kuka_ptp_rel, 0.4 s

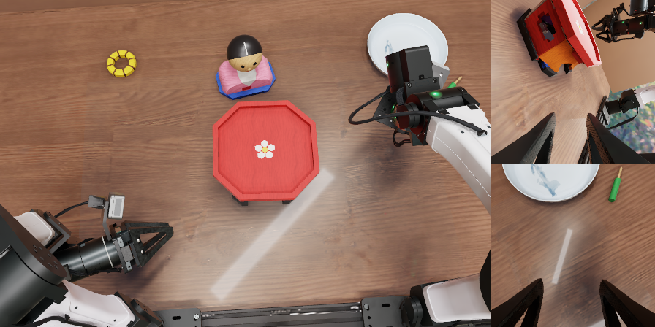R joints 7 93 63 -38 17 34, 373 -261 112, 42 -28 -86, -52 -85 2, 53. L joints 43 104 33 -78 63 92, 171 204 102, 35 -91 -23, -40 -36 84, 30. Camera 30 52 850, 33 0 -94, -6 -100 -2

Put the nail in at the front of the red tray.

R: PTP_REL {A1 -5.53, A2 5.41, A3 2.81, A4 2.99, A5 0.44, A6 -0.32}
R: GRIP(53.8)
L: PTP_REL {A1 -0.80, A2 -1.20, A3 -0.93, A4 1.86, A5 0.38, A6 6.25}
